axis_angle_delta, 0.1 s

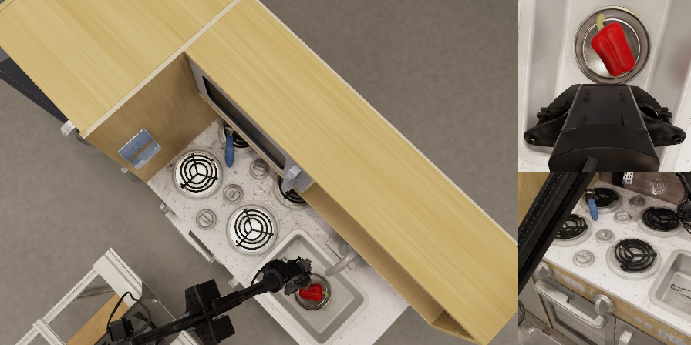R 350 -178 75, 6 -22 -97, -99 -16 -2, 44. Camera 308 -80 1285, 13 13 -98, 70 -72 0

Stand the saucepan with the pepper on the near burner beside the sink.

position: 0.2 0.8 -0.3; rotation: 0.10 0.11 -0.99 3.6; gripper: 4.4
